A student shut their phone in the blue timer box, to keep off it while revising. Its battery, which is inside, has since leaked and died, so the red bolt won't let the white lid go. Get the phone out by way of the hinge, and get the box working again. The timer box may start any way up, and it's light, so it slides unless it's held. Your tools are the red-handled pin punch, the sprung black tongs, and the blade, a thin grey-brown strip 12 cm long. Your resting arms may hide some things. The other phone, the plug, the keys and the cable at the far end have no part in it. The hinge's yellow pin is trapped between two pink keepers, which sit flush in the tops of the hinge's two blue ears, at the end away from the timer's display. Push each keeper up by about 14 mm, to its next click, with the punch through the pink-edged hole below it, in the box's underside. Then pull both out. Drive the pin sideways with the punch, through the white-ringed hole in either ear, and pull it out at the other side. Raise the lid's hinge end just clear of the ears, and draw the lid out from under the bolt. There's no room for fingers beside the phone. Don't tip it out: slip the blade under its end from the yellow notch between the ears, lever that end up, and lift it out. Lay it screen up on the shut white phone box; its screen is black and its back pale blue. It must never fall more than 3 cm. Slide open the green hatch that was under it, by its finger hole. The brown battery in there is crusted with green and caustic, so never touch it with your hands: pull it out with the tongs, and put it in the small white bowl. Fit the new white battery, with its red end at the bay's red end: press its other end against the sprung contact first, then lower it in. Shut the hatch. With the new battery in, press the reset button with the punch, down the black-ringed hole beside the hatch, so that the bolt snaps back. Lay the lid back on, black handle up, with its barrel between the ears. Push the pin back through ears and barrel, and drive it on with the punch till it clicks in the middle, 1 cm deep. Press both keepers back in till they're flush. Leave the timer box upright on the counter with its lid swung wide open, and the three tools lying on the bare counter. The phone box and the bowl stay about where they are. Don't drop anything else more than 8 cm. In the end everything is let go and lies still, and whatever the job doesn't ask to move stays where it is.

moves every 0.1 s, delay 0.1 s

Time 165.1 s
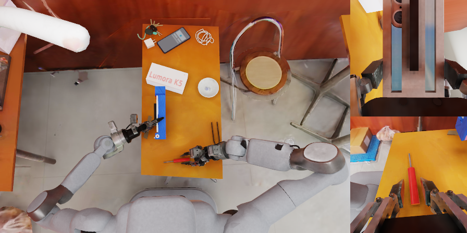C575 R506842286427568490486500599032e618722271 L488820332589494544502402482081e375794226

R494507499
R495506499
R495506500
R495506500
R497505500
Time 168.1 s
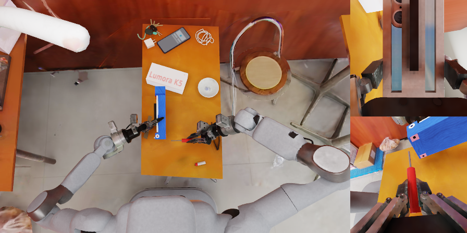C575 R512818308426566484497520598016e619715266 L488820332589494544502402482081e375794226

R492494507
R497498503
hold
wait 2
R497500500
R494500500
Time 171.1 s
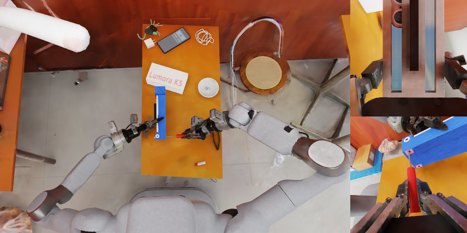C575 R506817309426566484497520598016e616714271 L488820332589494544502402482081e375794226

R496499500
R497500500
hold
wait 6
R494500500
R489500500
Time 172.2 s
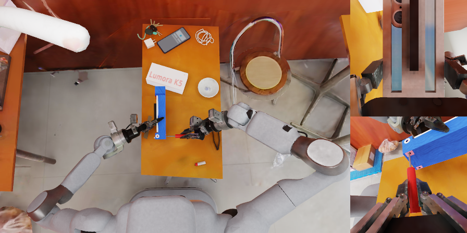C575 R504817309426566484497520598016e615713272 L488820332589493544502402482081e375794226

R489500499
R492500499
R493500499
R492500499
R492500499
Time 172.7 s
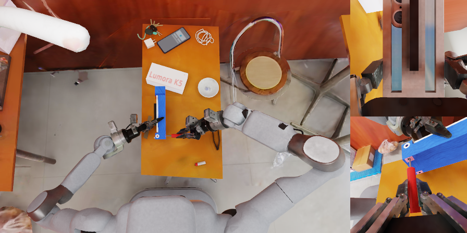C575 R499817309426566484497520598016e613713275 L488820332589493545502402482081e375794226

R492499499
R492499499
R495499499
R498500499
hold
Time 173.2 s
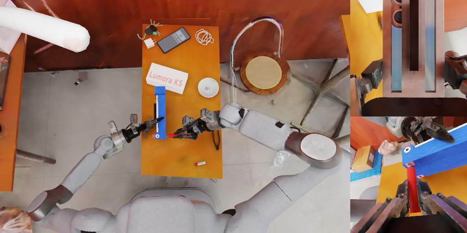C575 R497817309426566484496520598016e612713276 L488820332589493545502402482081e375794226

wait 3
R506500499
R513500499
R518500500
R519500500
R520500501
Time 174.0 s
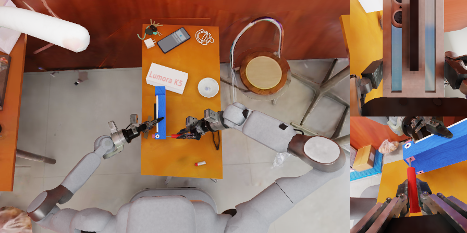C575 R502816309426566484496520598016e614714273 L488820331589493544502402482081e375794226

R519501501
R518512503
R517523505
R512520503e503512501
R506519502e500512504
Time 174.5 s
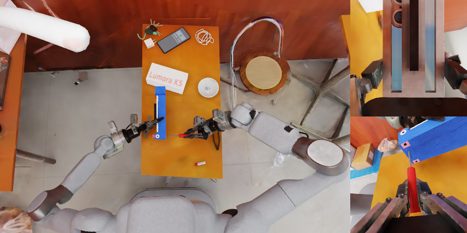C575 R510822310427566484496520598015e616716272 L488820331589493544502402482081e375794226

R501518504
R502520504
R502516503
R501512503
R499509502
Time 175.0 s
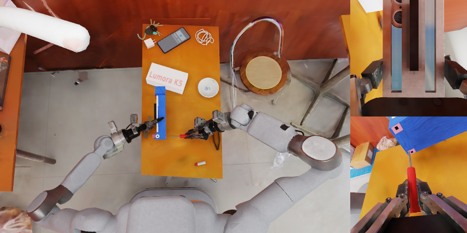C575 R510830312426566484496520598015e615720275 L488820331589493544502402482081e375794226

R497507502
R496506502
R495506502
R495506501
R496504501
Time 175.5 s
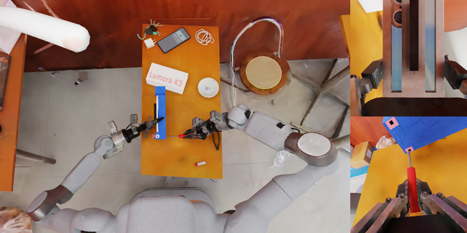C575 R507833312426566484496520598015e613722277 L488820331589493544502402482081e375794226

R499502501
hold
hold
hold
hold
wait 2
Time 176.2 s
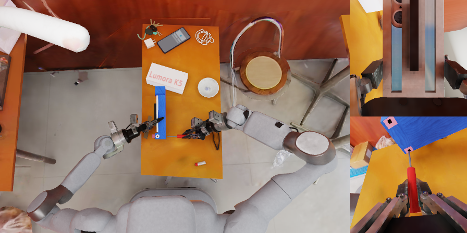C575 R507833312426566484496520598016e612722278 L488820331589493544502402482081e375794226

hold
R499500500
R498499500
R498499500
R498499500
R498500500
R497500500
R498500499
R498500499
R498500499
R498500498
R498500498
R498500498
R497500499
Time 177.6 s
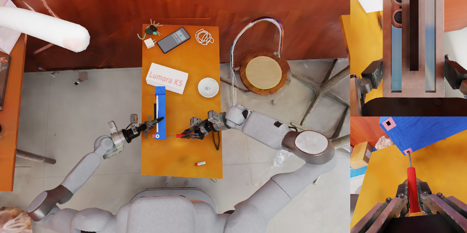C575 R505834313426566484497520598016e612722279 L488820332589494544502402482081e375794226

R496499499
R496499498
R497499498
R497499498
R497499498
R497499498
R498499498
R498499498
R498499498
R501499498
R504499498
R506499497
R504500499
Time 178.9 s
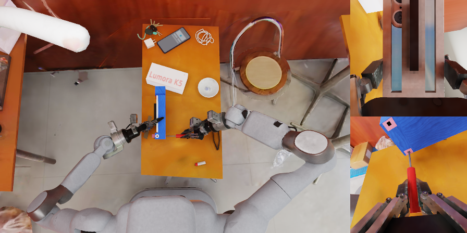C575 R505833312426566484496520598016e611722279 L488820332589494544502402482081e375794226

R503501500
R502501500
hold
R501501501
R501501501
hold
R501501501
R500501501
hold
R499501501
R497501501
R498500501
hold
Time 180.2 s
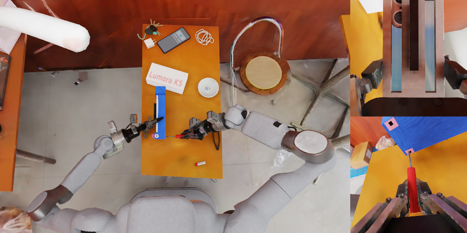C575 R505833312426566484496520598016e611722279 L487820332589494545502402482081e375794226

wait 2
R503500501
R506500501
R507500502
R505501502
R504502502
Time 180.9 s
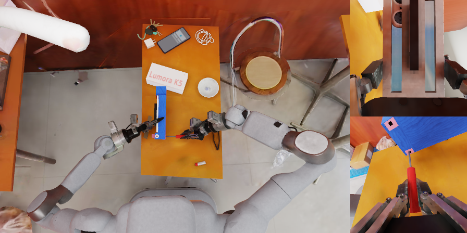C575 R505833312426565483496520598016e612722279 L488820331589493544502402482081e375794226

R503502502
R503502502
R503502502
R502502501
R502502501
R501502501
R500502500
hold
R499501500
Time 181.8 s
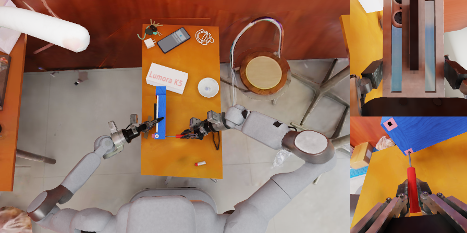C575 R505833312426566484496520598016e611722279 L488820332589494544502402482081e375794226

R498501500
hold
hold
hold
hold
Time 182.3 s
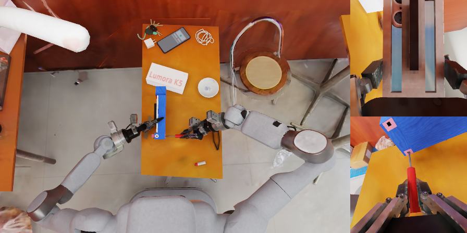C575 R504833312426566484496520598016e611722280 L488820332589494545502402482081e375794226

R494500500
R489500500
R490500500
R493500500
R493500500
R493500500
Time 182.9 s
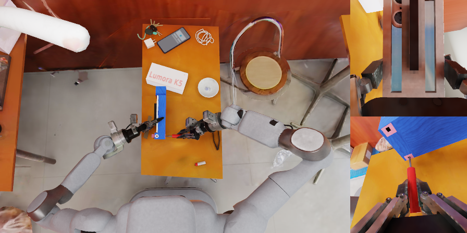C575 R500833312426566484496520598016e609722282 L488820332589494544502402482081e375794226

R493500500
R493500500
R492500500
R495500500
hold
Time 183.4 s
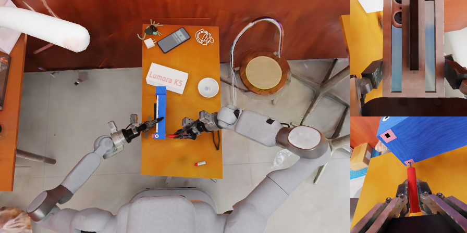C575 R497833312426566484496520598016e607722283 L488820332589494544502402482081e375794226

hold
hold
hold
hold
hold
R499500500
hold
hold
hold
hold
hold
hold
R499500500
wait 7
R507500500
R514500500
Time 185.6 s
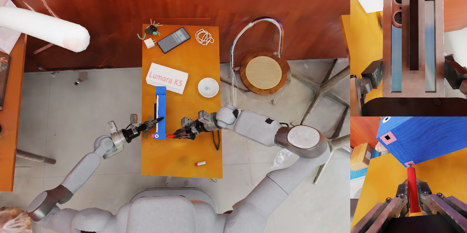C575 R496833312426566484496520598016e608722283 L488820332589493544502402482081e375794226

R520500500
R521501501
R521501501
R521501502
R528503502
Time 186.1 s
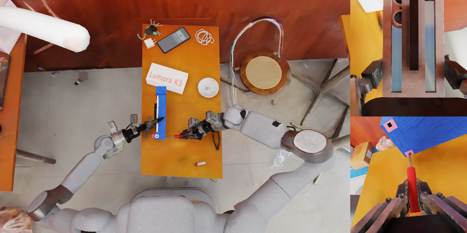C575 R505833312426565483496520598015e612723278 L488820331589493544502402482081e375794226

R536505502e517507480
R537507503e517508480
R524504503
R519504502
R520505501
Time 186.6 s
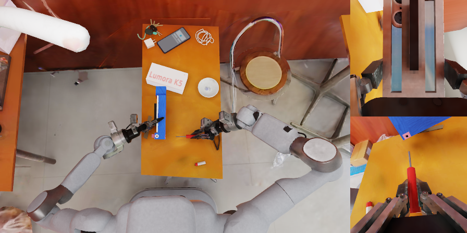C575 R518835312426565483496520598015e618724272 L488820331589493544502402482081e375794226

R521505502
R517505501
R514504501
R512503500
R511503500
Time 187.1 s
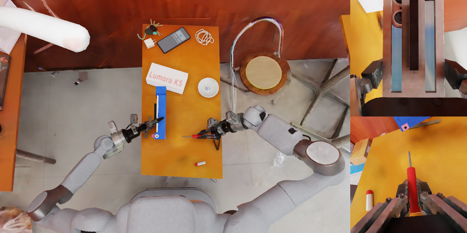C575 R525837313426565484496520598015e619725270 L488820331589493544502402482081e375794226

R510503500
R510503501
R510503500
R508503500
R505502500
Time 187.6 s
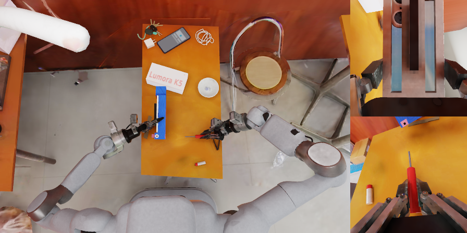C575 R529837313426566484496520598015e620725269 L488820331589493544502402482081e375793226

R503502499
R503501499
R503501499
R502501499
R502501499
R502501500
R502501500
R502501499
R502501499
R502501500
R502501500
R502501499
R502501499
R502501500
R502501500
R502501499
R502501499
R502501500
R502501500
R502501499
R502501499
R502501500
R502501500
R502501499
R502501499 L501505500500500508490
R502501500 L503509500499499515490
R502501500 L503504499499498517490
R502501499 L505501498500499517490
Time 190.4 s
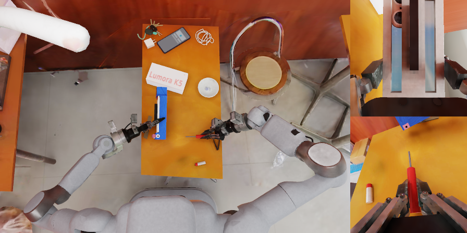C575 R529838313426566484496520598016e620726268 L488825332588512547521403485081e373790226

R502501499 L506501498500499517490
R502501500 L505501499500499517490
R502501500 L506502497499499517490
R502501499 L506503498499499518490
R502501499 L506503497500499517490
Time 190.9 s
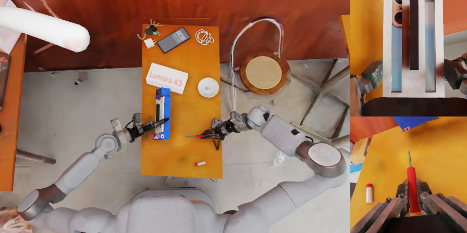C575 R529838313426566484496520598016e620726268 L488829332578539548550414489081e370787229

R502501500 L507502497500499517490
R502501500 L507504497499499517490
R502501499 L507503499499500517490
R502501499 L507504499499500518490
R502501500 L506504499500499518490
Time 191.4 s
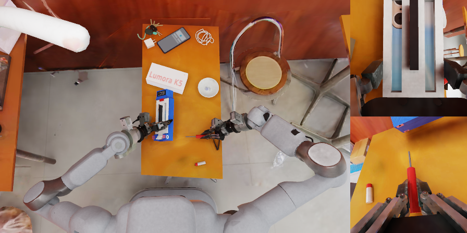C575 R529838313426566484496520598016e620726268 L489834332556567549579438495081e376790240

R502501500 L507504499500499517490
R502501499 L506505499499499517490
R502501499 L505505500499499518490
R502501500 L504507501499499518490
R502501500 L503508501499499518490
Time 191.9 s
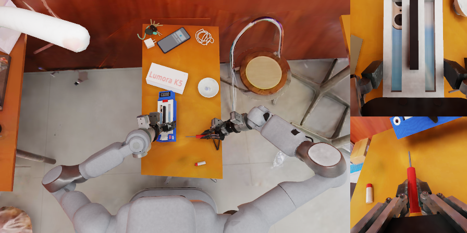C575 R529838313426566484496520598016e620726268 L491837331532582548593464499081e387793256

R502501499 L502509501499499519490e530492541
R502501499 L502509501499499519490e524466557
R502501500 L499508504500499520490
R502501500 L496511507501499516490
R502501499 L493514509503500511490e514467528
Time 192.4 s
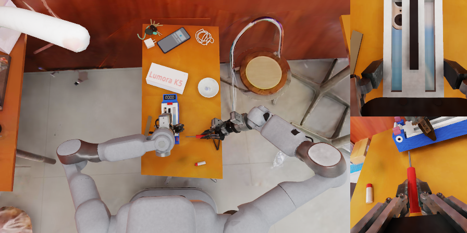C575 R529838313426566484496520598016e620726268 L494842330505589544600493502081e400782280

R502501499 L493514503501499505490e506481513
R502501500 L496507502
R502501500 L496501504501500502514
R502501499 L496501503500500502507e501494503
R502501499 L497501502500500501506e500494503
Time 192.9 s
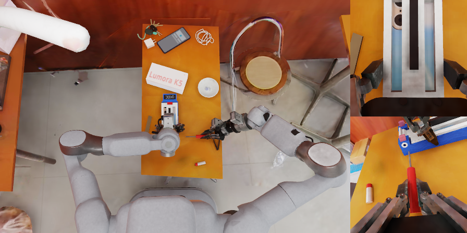C575 R529838313426566484496520598016e620726268 L493845331500589545600499502084e403772288

R502501500 L496503501
R502501500 L495504499
R502501499 L495504499
R502501499 L494504499
R502501500 L494494499
R502501500 L495485499
R502501499 L496478501e499474510
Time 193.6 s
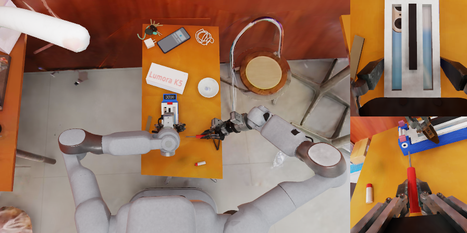C575 R529838313426566484496520598016e620726268 L493842331500589545600499502087e403769289

R502501499 L496478501e499468512
R502501500 L495487503
R502501500 L495499501
R502501499 L494505499
R502501499 L495504499
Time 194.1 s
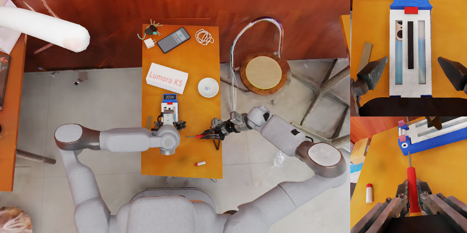C575 R529838313426566484496520598016e620726268 L493835332500589546600499502087e403761292

R502501500 L496503499
R502501500 L496503499
R502501499 L496503500
R502501499 L496503500
R502501500 L496503500
R502501500 L496503499
R502501499 L496503499
R502501499 L497502500
R502501500 L498502500
R502501500 L498502500
R502501499 L497502500
R502501499 L497502500
R502501500 L498502500
R502501500 L498502500
R502501499 L498502500
R502501499 L498501500
R502501500 L498501500
R502501500 L498501500
R502501499 L498501500
R502501499
R502501500
R502501500 L499494497500502501500
R502501499 L500486495500505501500
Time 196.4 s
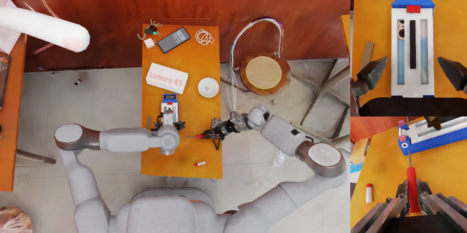C575 R529838313426566484496520598016e620726268 L492836331499589545600501501087e402759292

R502501499 L503485495500512500500e490471502
R502501500 L503489495501517499500e484465500
R502501500 L499492495501518501491
R502501499 L500494492500519501490
R502501500 L502494492500519500484
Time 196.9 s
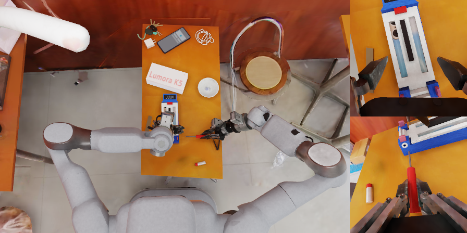C575 R529838313426566484496520598016e620726268 L494830328512589543596500472080e396749291

R502501500 L501495492500518500488e485480493
R502501499 L502496491500518501484e487479494
R502501499 L501496493501519501489
R502501500 L502497492500519500484
R502501500 L500497491500518501489
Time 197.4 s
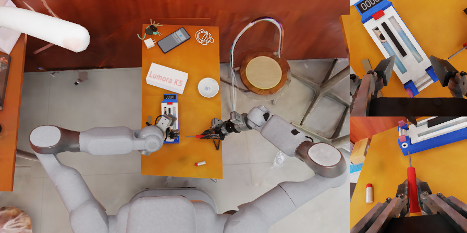C575 R529838313426566484496520598016e620726268 L496829323525590537582501443060e389742287

R502501499 L501496491500518501484e493474496
R502501499 L502497491500518500488e496470497
R502501500 L499497494501518501484
R502501500 L499498492500518501489
R502501499 L501497493499518501486e502470499
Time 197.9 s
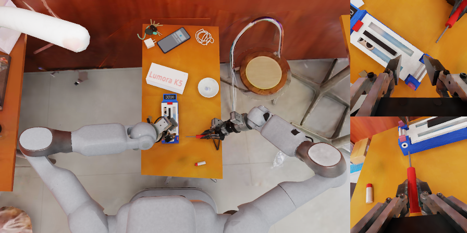C575 R529838313426566484496520598016e620726268 L498827317537590524554500416035e385732284

R502501500 L500497494500518501491e505467500
R502501500 L499498496501518501494
R502501499 L500499493500518501500
R502501499 L501499493500517501500e511474503
R502501500 L502499494500516501500e515469504
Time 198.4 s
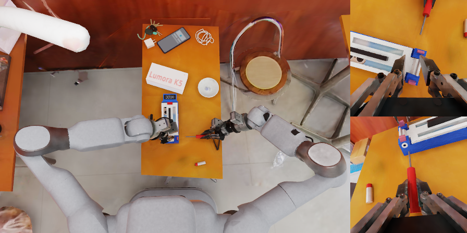C575 R529838313426566484496520598016e620726268 L499826312543590510523500403025e387721284

R502501500 L499499498501511501500
R502501499 L500501499500507501500
R502501500 L502503496500508500500e516479504
R502501500 L504503496500509500500e521475505
R502501499 L499503498500507502500
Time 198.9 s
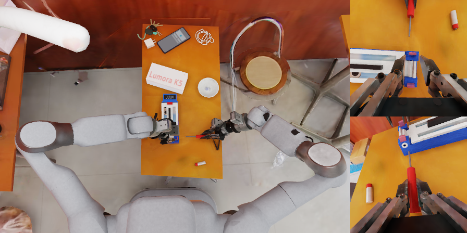C575 R529838313426566484496520598016e620726268 L500827309543590502505499400025e393712286

R502501499 L500502500501503501500
R502501500 L500500501e504494500
R502501500 Le503495500
R502501499
R502501499
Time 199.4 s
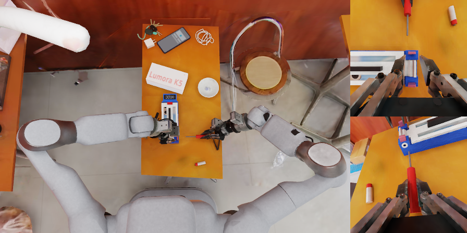C575 R529838313426566484496520598016e620726268 L500827309543590501502500400025e397708287

R502501500
R502501500
R502501499
R502501500
R502501500
R502501499
R502501499
R502501500
R502501500
R502501499
R502501500
R502501500
R502501499
R502501499
R502501500
R502501500
R502501499
R502501499
R502501500
R502501500
R502501499 L502504500
R502501499 L503508500
R502501500 L504511499
R502501500 L504511500e515494506
R502501499 L504509500e516490505
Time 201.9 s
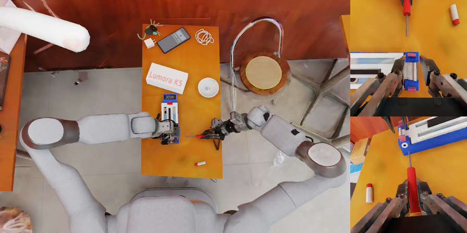C575 R529838313426566484496520598016e620726268 L502831309543590501502500400025e399709289

R502501499 L500507502
R502501500 L501507502
R502501500 L503507500
R502501499 L503506500e509497503
R502501499 L502504500e510494502
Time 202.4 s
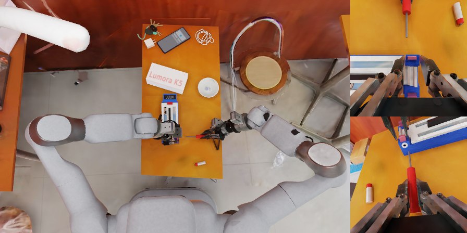C575 R529838313426566484496520598016e620726268 L504834309543590501502500400025e404708291

R502501500 L500502502
R502501500 L499501501499499500474
R502501499 L500500501499499500474
R502501499 L500500500500500500484
R502501500 L500500500500500500485
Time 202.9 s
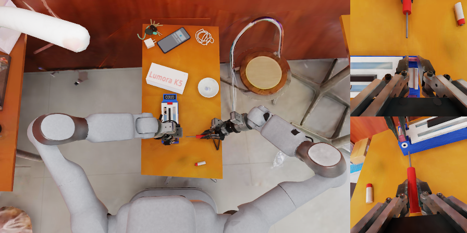C575 R529838313426566484496520598016e620726268 L503835309543590501502500400015e406706291

R502501500 L500501500500500500485
R502501499 L500500500500500500485
R502501500
R502501500
R502501499
R502501499
R502501500
R502501500
R502501499
R502501499
R502501500
R502501500
R502501499
R502501499
R502501500
R502501500
R502501499
R502501499
R502501500
R502501500
R502501499
R502501499
R502501500
R502501500
R502501499
R502501499
R502501500
R502501500 L500496500
R502501499 L500491500
R502501500 L500488500
R502501500 L501488500
R502501499 L498486502
R502501499 L494483505e498483491
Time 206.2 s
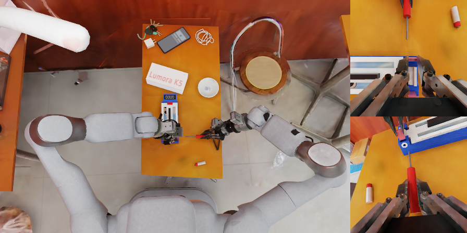C575 R529838313426566484496520598016e620726268 L503830309542591501502500400015e404703289

R502501500 L484488515e493486489
R502501500 L475495522
R502501499 L478500521
R502501499 L479502521
R502501500 L475506522
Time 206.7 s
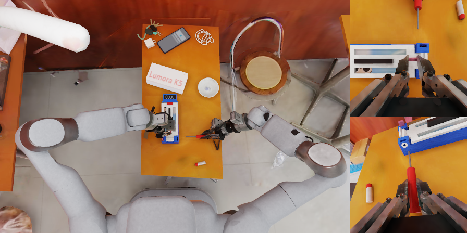C575 R529838313426566484496520598016e620726268 L494827317543590500501500400015e400700285

R502501500 L471508527
R502501499 L482505517
R502501499 L483508515e491510499
R502501500 L480513517e490514501
R502501500 L479514519
